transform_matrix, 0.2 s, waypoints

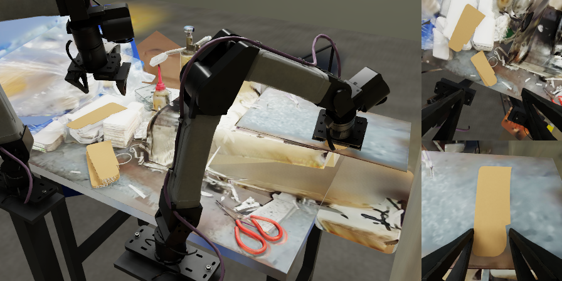R 401 -450 155, 67 6 -74, 8 -100 -1, 56. L 194 84 242, 28 12 -95, 39 -92 0, 89. Camera -453 -579 677, 73 41 -55, 49 -87 0
right matrix: 0.734 0.083 0.675 0.401 0.055 -0.997 0.062 -0.450 0.677 -0.008 -0.736 0.155; gripper: 0.056
left matrix: 0.875 0.394 0.279 0.194 0.376 -0.919 0.119 0.084 0.304 0.001 -0.953 0.242; gripper: 0.089

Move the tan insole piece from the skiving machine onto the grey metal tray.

right matrix: 0.717 0.095 0.691 0.404 0.061 -0.995 0.073 -0.453 0.695 -0.010 -0.719 0.155; gripper: 0.051
left matrix: 0.875 0.396 0.279 0.194 0.378 -0.918 0.118 0.084 0.303 0.003 -0.953 0.242; gripper: 0.090
